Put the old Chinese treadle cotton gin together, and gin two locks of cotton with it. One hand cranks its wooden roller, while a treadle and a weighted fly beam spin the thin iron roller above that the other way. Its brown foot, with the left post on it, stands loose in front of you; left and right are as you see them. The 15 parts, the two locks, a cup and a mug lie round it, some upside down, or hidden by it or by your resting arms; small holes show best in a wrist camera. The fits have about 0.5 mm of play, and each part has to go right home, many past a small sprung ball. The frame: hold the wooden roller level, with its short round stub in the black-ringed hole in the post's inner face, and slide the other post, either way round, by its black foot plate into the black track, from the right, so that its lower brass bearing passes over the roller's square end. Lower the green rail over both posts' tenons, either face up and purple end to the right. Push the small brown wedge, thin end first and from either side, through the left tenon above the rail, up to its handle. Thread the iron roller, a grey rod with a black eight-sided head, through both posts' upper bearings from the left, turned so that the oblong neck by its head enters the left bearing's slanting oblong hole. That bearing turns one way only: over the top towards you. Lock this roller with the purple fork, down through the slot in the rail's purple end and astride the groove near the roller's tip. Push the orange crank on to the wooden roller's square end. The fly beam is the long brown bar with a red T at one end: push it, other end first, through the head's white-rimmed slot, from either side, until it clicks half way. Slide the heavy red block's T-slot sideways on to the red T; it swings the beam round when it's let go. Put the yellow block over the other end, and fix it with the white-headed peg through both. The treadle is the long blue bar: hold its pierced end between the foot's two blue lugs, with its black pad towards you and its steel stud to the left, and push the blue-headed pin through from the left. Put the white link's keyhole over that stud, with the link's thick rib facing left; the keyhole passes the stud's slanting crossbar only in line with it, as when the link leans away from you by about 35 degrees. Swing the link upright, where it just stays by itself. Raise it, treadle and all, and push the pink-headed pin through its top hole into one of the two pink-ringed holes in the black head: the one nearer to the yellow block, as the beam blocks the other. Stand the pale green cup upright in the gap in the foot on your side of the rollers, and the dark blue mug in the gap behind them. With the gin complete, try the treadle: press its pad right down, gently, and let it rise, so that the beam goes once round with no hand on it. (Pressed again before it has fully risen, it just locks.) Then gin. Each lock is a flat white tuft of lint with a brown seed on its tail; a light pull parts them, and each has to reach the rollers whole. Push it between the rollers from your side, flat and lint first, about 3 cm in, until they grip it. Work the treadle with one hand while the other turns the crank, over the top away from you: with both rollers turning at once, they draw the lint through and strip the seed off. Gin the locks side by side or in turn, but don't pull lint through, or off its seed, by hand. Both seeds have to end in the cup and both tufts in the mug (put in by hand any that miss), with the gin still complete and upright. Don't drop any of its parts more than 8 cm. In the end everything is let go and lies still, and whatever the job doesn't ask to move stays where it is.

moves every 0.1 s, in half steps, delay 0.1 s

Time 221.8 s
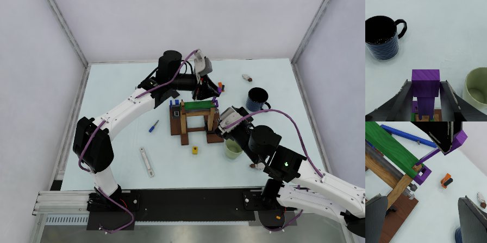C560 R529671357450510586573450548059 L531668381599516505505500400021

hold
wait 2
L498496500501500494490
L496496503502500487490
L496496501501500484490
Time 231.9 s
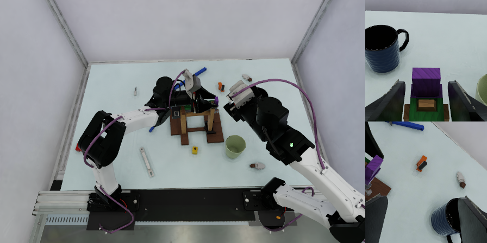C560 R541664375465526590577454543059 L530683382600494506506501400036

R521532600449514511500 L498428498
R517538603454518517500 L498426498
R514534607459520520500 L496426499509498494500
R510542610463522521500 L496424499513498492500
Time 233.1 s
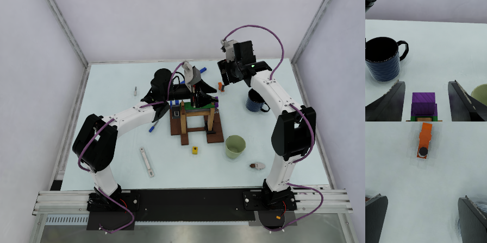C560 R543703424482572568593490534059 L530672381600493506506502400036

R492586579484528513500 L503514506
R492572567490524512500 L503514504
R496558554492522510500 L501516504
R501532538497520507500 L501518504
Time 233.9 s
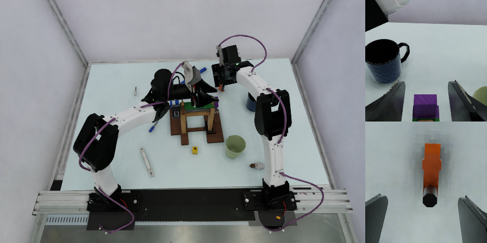C560 R540725435485579559597500523059 L530673382600493506506502400036

R510476519506508501500 L498504500
R510478519506508501500 L500504498
R510478519506508501500 L500504498
R508482513506506501500
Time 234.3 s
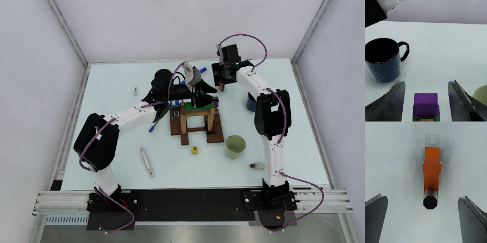C560 R539724436486578560597501522059 L530673382600493506506501400036

R509492506
R509500502
R507500503
R506500501
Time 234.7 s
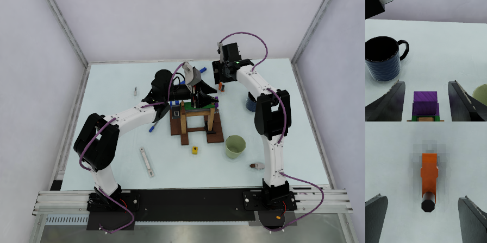C560 R540722437487577562598500520059 L530674382600493506506501400036

hold
hold
hold
hold
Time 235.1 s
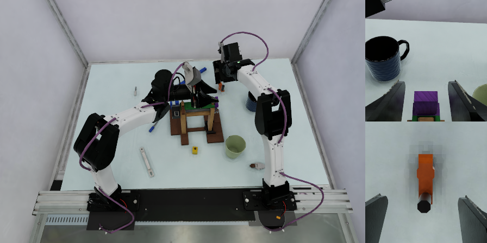C560 R541722438487577562598500520059 L530674382600493506506501400036

hold
R499502496
R499502496
hold
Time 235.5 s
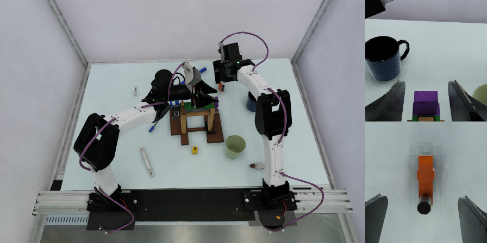C560 R541722438487577563598500520059 L530674382600493506506501400036

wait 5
R497520507
R497540515
R496560521500498498486
R496572523498498498486
R497580519496498499490
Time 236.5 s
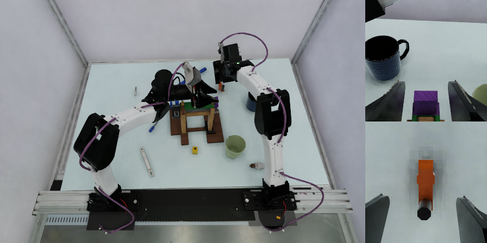C560 R540726439487576564598501520045 L530674382600494506506501400036

R500566512
R500552510
R500540510
R500540510
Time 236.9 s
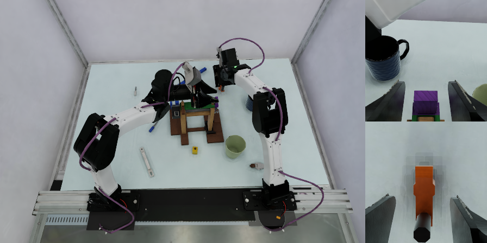C560 R540732440487577563598500520045 L530674382600494506506501400036

R501542506
R501546504
R501546504
R501546504
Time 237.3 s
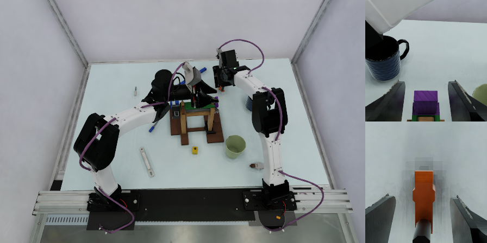C560 R540734441487576563598500520045 L530674382600494506506501400036

R500546502
R502540502
R502534502
R501528504
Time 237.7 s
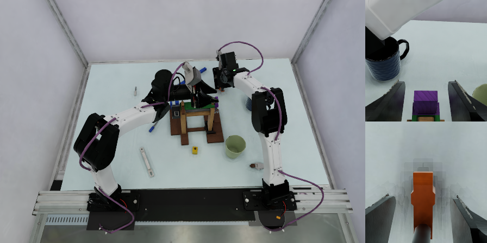C560 R540737441487577563598500520045 L530674382600494506506501400036

R500528502
R502528502
R502526500
R502518500
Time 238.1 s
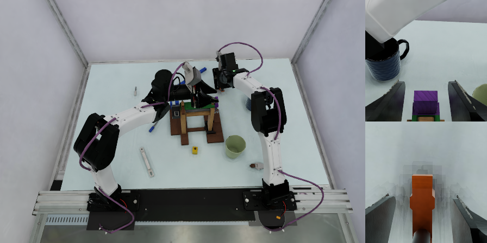C560 R540739441487577562598500520045 L530674382600494506506501400036

R500504500
R498496502
R498494500
R498494500
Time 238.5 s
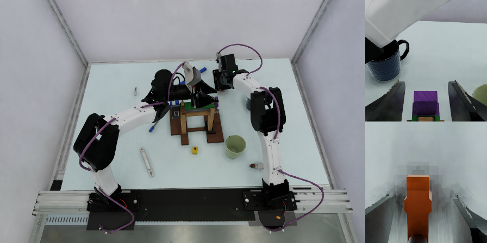C560 R541741441487578562598500520045 L530674382600494506506501400036

R498496500
R498496500
R498496500
R498496500
R498496500
R498496500
R494500501
R490504502502498500500
R490506502
R490506502500498500460
R492506499500498500460
R491508498498498500466
R491508498498498498481
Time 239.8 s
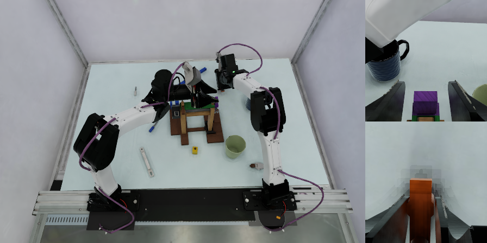C560 R540740441487577563598500520019 L530674382600494506506501400036

R491508498498498498481
R491508498498498498481
R493506497
R498506498
R498506498
R498506498
R498506498
R499506496
R499506494
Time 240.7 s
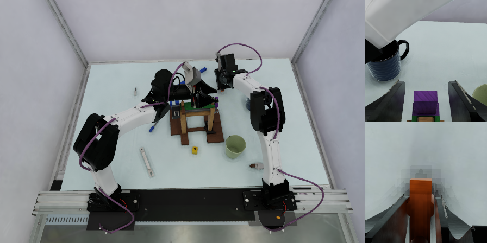C560 R540740442487577563598500521020 L530674382600494506506501400036

R499506494
R501506494
R501506494
R501506494
R501506494
R501506494
R501480494
R501456494
R504426497501502504490
R505398505506506509490
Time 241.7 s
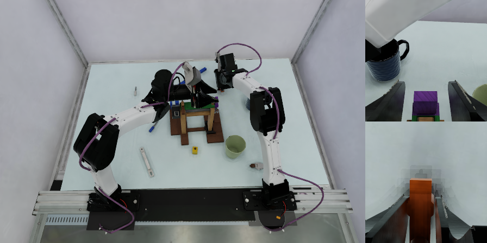C560 R540740439487580559598500521020 L530674382600494506506501400036

R509372517513510518490
R508346521521514527490
R512328520524518532490
R518310521529522537490
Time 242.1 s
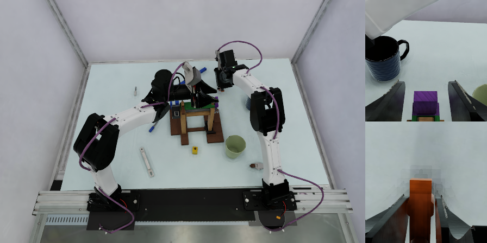C560 R539736438486582556598504519020 L530674382600494506506501400036

R527294524534524540490
R528288521536526542490
R529294515535526544490
R529304505531524545490
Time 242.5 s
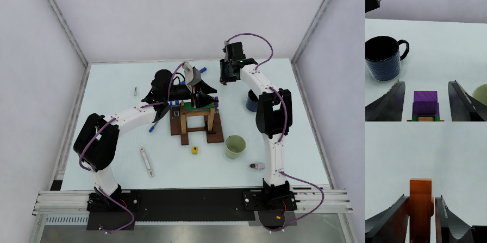C560 R542719439481576562598517509020 L530674382600494506506501400036

R529316495528524544490
R532326486524524544490
R534332475524522542490
R537340467522522543490
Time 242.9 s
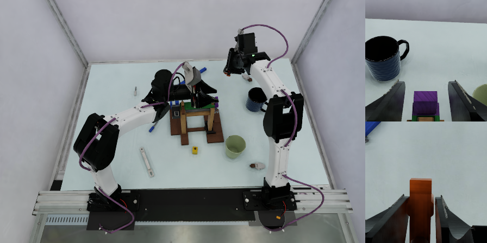C560 R544702438476568569594533501020 L530674382600494506506501400036

R539348458518522541490
R540354454518522541490
R540362444513520538490
R541372433511520537490
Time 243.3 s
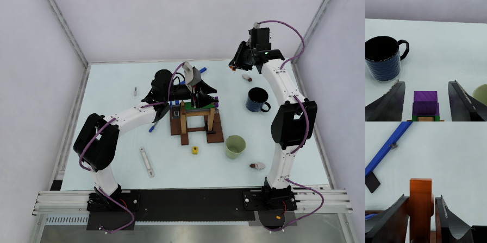C560 R548690433473564572589546493020 L530674382600494506506501400036

R541382425508520533490
R542396417504520530490
R540416409498520525490
R539432405494520521490
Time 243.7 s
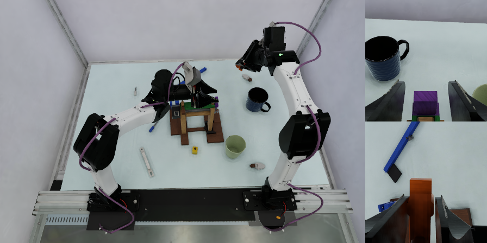C560 R553679422472563573581557483020 L530674382600494506506501400036

R539456401487518517490
R536472400482518513490
R534488400477516510490
R530500399473514509490
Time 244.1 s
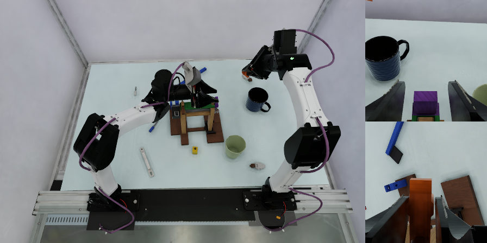C560 R557678408473570566576557470020 L530674382600494506506501400036

R526510402469514510490
R525518404465514511490
R517524407462514513490
R512526412460514516490
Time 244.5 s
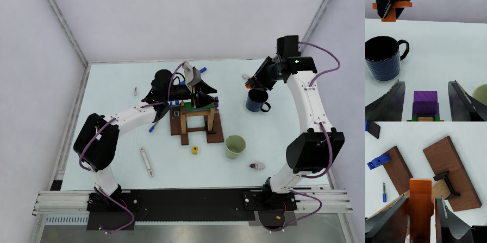C560 R559683397474581553574552457020 L530674382600494506506501400036

R506524422459516520490
R501524431457518522490
R496526446456520526490
R492534457454522527490
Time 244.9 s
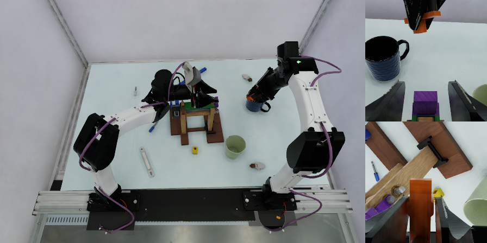C560 R560688387471589535569545443020 L530674382600494506506501400036

R488534468454524529490
R487526474457524530490
R486518478459526532490
R485516484459528532490
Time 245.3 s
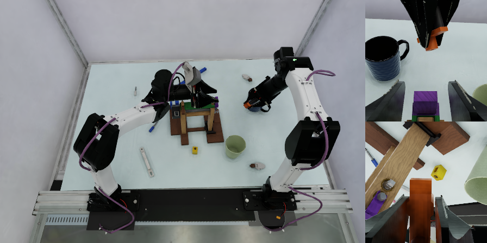C560 R558696383464592516559536428020 L530674382600494506506501400036

R482512491459530532490
R480508493459532532490
R478504500459534532490
R478500504461536532490
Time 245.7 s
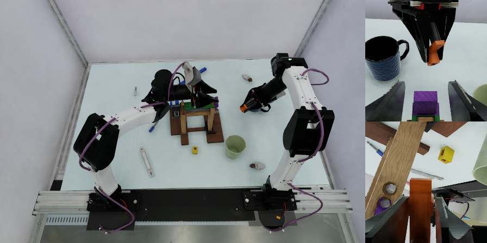C560 R554702382453588498546523414020 L530674382600494506506501400036

R477498508461536532490
R476496513461538530490
R475496517459538530490
R473494519459538530490
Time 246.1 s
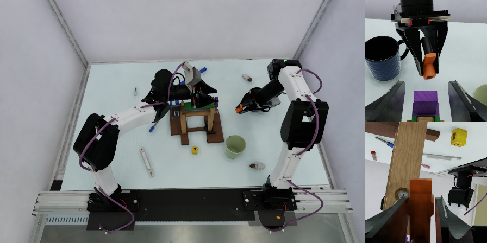C560 R551707383443581488532508406020 L530674382600494506506501400036

R481484516470530524490
R490474512483522517490
R495464507494516511490
R499460504499514508490
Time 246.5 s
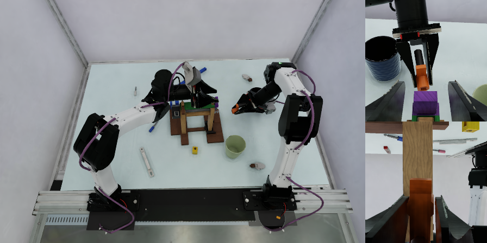C560 R548710385437575483523498403020 L530674382600494506506501400036

R501464504499512508490
R502464502501510508490
R502466502501508506490
R504472501503506504490
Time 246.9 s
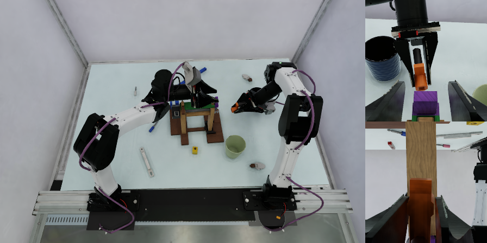C560 R548709385434573483520496402020 L530674382600494506506501400036

R502476500504504501490
R502482498
R500490498
hold
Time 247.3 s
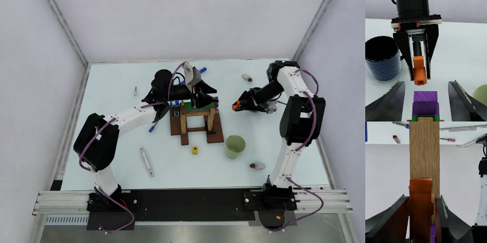C560 R548705385433573486518498402020 L530674382600494506506501400036

R502506500
R502508502
R502508502
R500508500
R500506500
R500506500
R500506502
R500506500
R500506500
R489514506489506506490
R476522513477514510490
R458528516468518516490
R442534519463520519490
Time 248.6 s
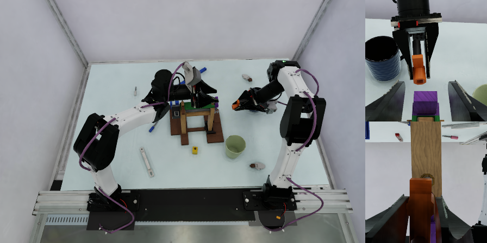C560 R547706386431571486513493401020 L530674382600494506506501400036

R437528512470516516490
R436520504478512512490
R453514499485508509490
R472510501489506506490
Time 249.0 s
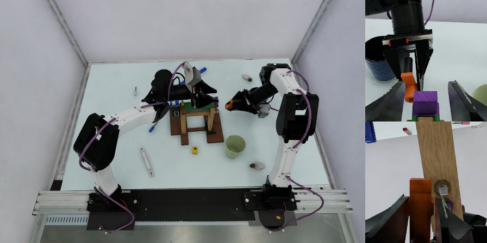C560 R540709388427566482508482402020 L530674382600494506506501400036

R484506501493504505490
R487506498495502505490
R487506498497500505490
R487506498
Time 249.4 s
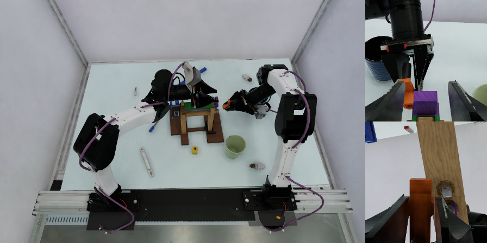C560 R539709388426565483507482402020 L530674382600494506506501400036

R489508496
R493508497
R495508497
R498504498
